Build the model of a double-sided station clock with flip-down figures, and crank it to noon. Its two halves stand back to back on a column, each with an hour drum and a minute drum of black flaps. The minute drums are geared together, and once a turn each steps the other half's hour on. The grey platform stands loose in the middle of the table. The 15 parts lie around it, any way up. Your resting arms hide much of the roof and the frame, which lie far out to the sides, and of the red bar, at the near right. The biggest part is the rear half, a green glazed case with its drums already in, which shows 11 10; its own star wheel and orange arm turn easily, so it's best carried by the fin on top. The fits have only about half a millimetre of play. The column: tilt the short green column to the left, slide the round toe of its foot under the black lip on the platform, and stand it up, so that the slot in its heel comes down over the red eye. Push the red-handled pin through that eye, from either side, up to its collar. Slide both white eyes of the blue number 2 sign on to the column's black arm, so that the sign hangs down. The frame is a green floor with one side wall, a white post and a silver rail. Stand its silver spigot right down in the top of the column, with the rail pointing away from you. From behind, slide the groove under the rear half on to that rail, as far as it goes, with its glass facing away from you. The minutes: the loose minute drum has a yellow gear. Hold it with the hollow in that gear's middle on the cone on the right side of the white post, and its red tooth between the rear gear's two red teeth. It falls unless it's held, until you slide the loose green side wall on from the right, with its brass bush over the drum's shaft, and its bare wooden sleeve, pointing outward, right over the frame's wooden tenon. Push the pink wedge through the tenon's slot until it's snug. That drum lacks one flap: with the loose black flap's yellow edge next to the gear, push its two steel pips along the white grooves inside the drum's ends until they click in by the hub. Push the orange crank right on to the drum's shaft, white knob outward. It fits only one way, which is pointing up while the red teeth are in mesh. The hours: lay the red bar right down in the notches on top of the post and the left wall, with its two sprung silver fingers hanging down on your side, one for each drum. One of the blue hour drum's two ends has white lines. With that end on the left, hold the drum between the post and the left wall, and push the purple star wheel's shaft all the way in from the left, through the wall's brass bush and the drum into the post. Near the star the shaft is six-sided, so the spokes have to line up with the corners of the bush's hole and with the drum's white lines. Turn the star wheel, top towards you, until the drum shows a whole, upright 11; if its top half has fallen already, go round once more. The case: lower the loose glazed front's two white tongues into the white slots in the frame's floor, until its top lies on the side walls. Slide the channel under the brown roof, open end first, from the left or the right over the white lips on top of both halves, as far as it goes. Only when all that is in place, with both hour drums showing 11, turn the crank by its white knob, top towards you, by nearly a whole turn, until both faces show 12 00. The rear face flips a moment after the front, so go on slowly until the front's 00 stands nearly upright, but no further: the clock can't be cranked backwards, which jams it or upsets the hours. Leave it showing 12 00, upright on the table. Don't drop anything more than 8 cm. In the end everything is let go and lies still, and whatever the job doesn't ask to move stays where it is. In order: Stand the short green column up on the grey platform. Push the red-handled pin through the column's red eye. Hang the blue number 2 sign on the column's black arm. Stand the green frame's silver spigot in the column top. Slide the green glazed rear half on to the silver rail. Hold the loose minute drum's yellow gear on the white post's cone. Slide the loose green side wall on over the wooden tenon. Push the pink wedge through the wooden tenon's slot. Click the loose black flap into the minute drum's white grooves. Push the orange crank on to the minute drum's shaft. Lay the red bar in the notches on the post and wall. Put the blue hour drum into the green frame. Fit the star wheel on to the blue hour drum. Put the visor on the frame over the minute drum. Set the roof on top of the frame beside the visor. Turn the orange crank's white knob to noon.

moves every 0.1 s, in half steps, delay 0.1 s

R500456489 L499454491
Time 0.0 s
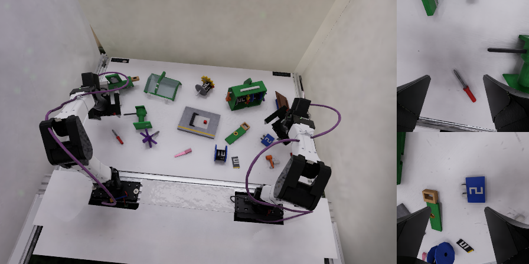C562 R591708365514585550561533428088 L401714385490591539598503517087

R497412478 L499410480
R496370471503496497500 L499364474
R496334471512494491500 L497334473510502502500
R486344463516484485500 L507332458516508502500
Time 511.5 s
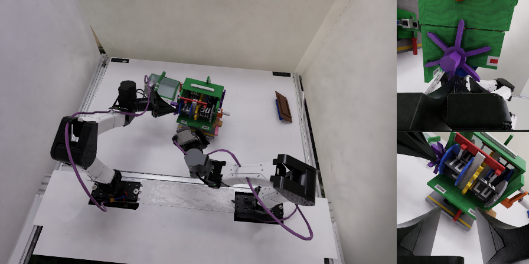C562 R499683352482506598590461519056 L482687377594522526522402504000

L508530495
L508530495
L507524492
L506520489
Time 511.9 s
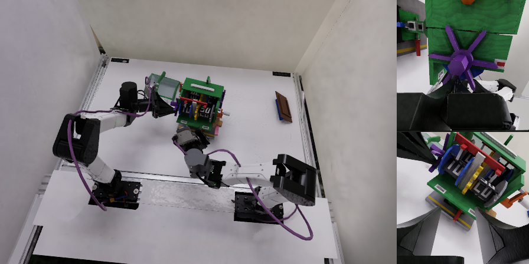C562 R499683352482506598590461519056 L482689378594522526522402504000

L506514489
L506514489
L506514489
L506514489
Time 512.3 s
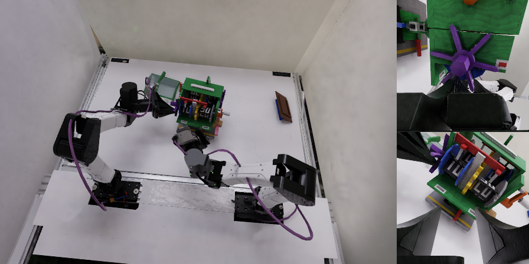C562 R499683352482506598590461519056 L482690378594522526522402504000

L505512491
L503508497
hold
hold
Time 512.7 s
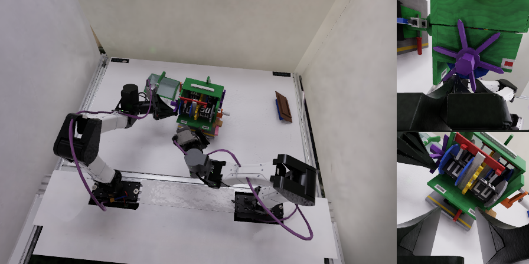C562 R499683352482506598590461519056 L483691377594522525522403506000

hold
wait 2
L477488492
L457478483
L457448489
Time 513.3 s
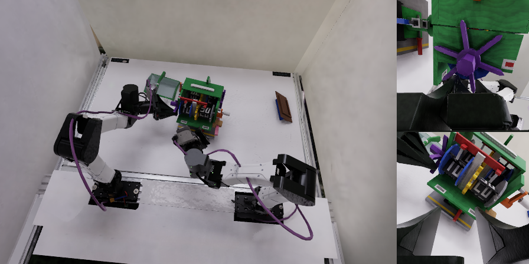C562 R499683352482506598590461519056 L483692377594523526522403507000

L468416495
L508420501505506498500
L535436508506508496500
L534476495501506496500
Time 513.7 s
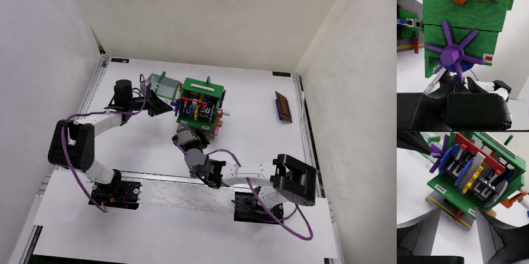C562 R499683352482506598590461519056 L479684378593523529522403506000

L526502488
L512516490
L510528484
L501530492
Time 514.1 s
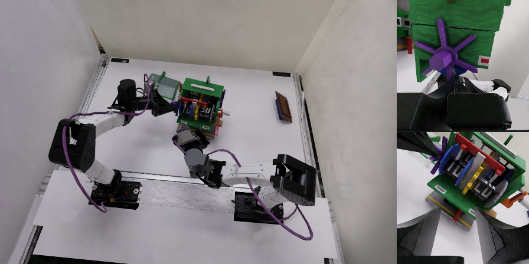C562 R499683352482506598590461519056 L483684377594522526521402506000

L498526499
L497518501
L499508502
L499508504
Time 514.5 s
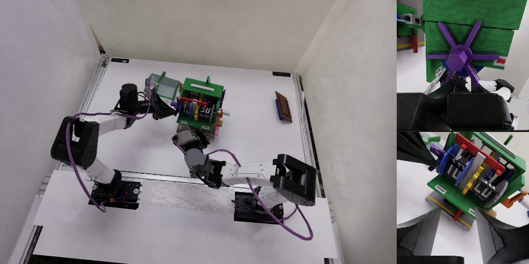C562 R499683352482506598590461519056 L483689376594522526521402507000

L498510506
L500514506
L498516506
L499510504
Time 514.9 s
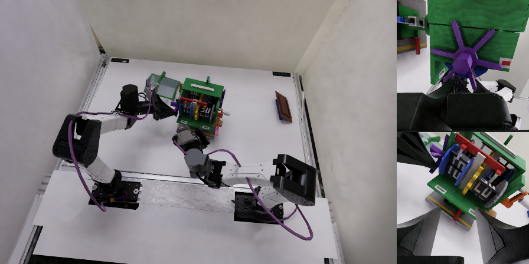C562 R499683352482506598590461519056 L483691377594522526521402506000

L497504501
hold
hold
hold
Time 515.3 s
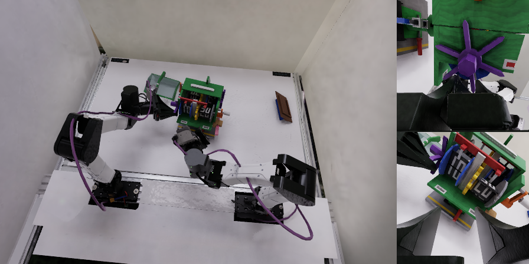C562 R499683352482506598590461519056 L483692377594522526521402506000

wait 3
L477486492
L457474484
L457444489
L473414492
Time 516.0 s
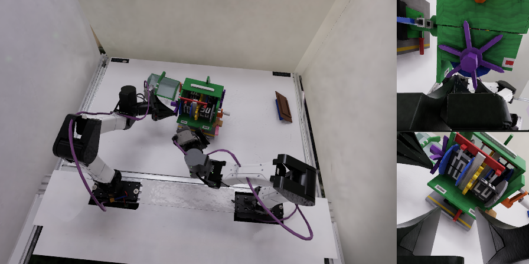C562 R499683352482506598590461519056 L480691377593522528521402507000

L513424498502508501500
L540442506502508501500
L540484495497506501500
L530512487496504501500
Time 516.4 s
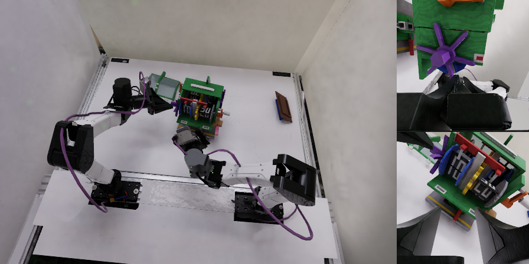C562 R499683352482506598590461519056 L480681378594521528520402504000

L512526491
L500534494
L501534496
L503528499
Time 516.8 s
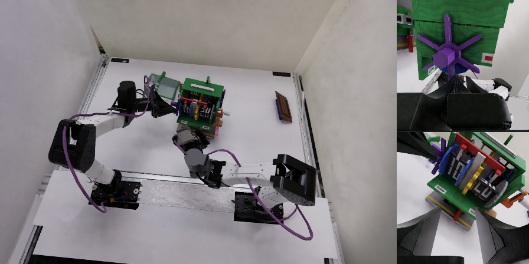C562 R499683352482506598590461519056 L483685376594522526521402506000

L503522503
L503514503
L503512503
L505514504
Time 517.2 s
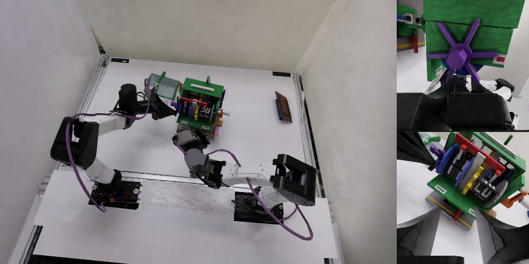C562 R499683352482506598590461519056 L482689376594521526521402506000

L504518506
L504520506
L503514503
L504508501
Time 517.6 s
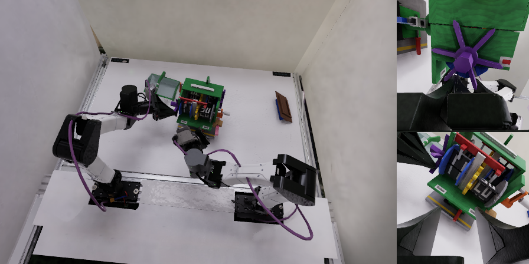C562 R499683352482506598590461519056 L483691377594521526520402505000

L504504501
L504502501
hold
hold
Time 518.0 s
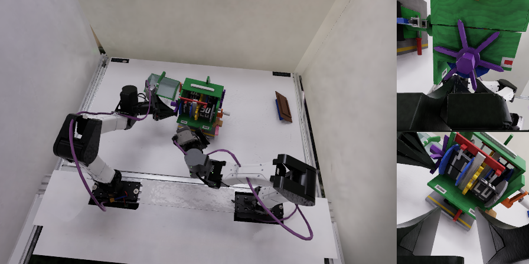C562 R499683352482506598590461519056 L483691377594521527520402505000

hold
hold
hold
hold
hold
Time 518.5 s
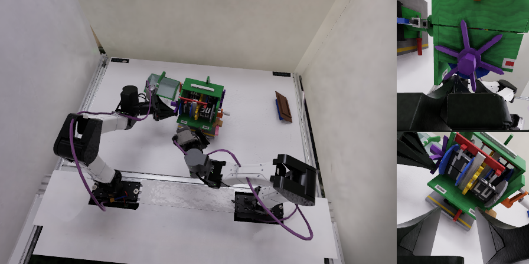C562 R499683352482506598590461519056 L483692377594521527521402506000

hold
R516496497495498513500 L481494495
R532492494488496528500 L459488490
R548486492483494541500 L440484483
R555478490480494550500 L428476474
R553482489479492552500 L451476472503506499500
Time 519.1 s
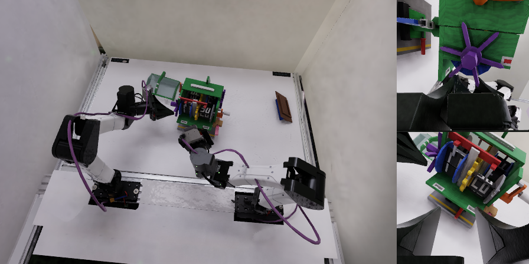C562 R503681351480508598594473521056 L478692378593522530521402507000

R547498487476490549500 L474484472503510499500
R541508487477488541500 L470498494505510510500
R534510487478488537500 L451506518508508520500
R528510487480488533500 L434504542514508526500
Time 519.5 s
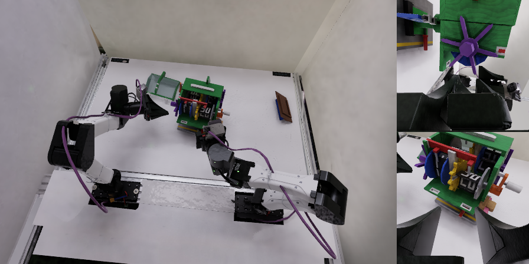C562 R512677351476510597597500524056 L473690377592524530523403506000

R531508486478488537500 L442508560519508535500
R535504485477488541500 L458524557517510540500
R541502485476488544500 L475530559517508547530
R540500483475488546500 L479532565518504549530
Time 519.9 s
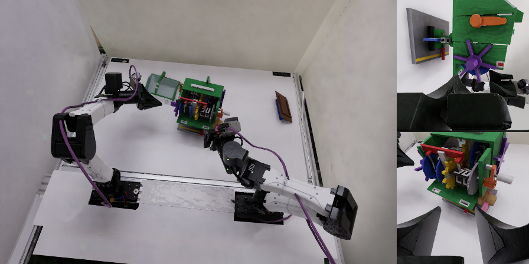C562 R519676350471513595594522526056 L465690389588535533539408495002

R537504481475484546500 L481530570522502552525
R533508478472482547500 L484528573522502552500
R532510477472480547500 L483528577523502555500
R528506474472480547500 L482526579523502555500
